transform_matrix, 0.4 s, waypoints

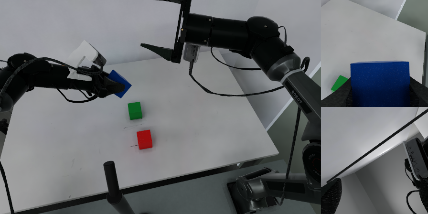R 288 -68 457, 39 92 4, -52 26 -81, 93. L 304 35 272, 20 -80 -57, -90 -39 22, 47. Camera -107 -14 700, 58 -11 -81, -19 -98 -1
right matrix: 0.759 -0.523 0.388 0.288 -0.291 0.260 0.921 -0.068 -0.582 -0.812 0.045 0.457; gripper: 0.093
left matrix: 0.399 -0.895 0.199 0.304 -0.467 -0.385 -0.796 0.035 0.789 0.224 -0.571 0.272; gripper: 0.047

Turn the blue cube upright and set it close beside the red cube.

right matrix: 0.732 -0.546 0.408 0.291 -0.307 0.270 0.913 -0.083 -0.609 -0.793 0.030 0.448
left matrix: 0.303 -0.942 0.143 0.288 -0.661 -0.316 -0.680 0.041 0.686 0.111 -0.719 0.204; gripper: 0.002
